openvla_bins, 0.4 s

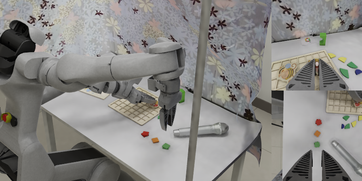R 129 141 1764, 0 82 57, 64 -44 64, 31. L 82 47 2056, 71 25 65, 48 49 -72, 10. Camera 1235, 0 -82 -57

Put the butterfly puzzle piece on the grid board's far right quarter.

128 128 128 128 128 128 65 131 132 129 128 128 128 0
